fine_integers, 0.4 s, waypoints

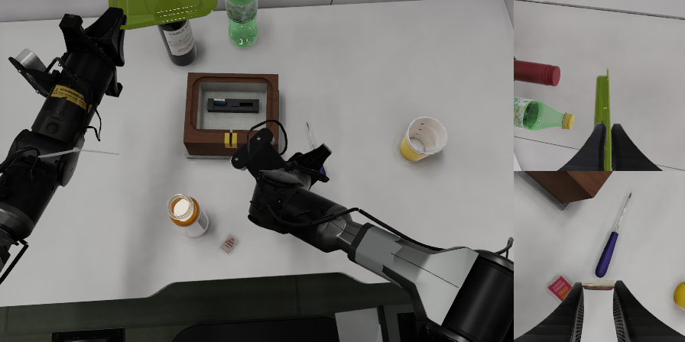R 295 -74 115, 39 -25 -89, 53 -73 44, 20. L 466 187 325, 95 -30 -13, 16 7 99, 3. Camera 97 7 862, 26 -1 -97, -4 -100 0
29550,-7444,11477,25834,8966,4227,1954,46589,18654,32467,13705,11307,8483,347

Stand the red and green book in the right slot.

36862,-1583,16265,29886,1258,9108,754,46583,18648,32512,13769,11309,8320,0
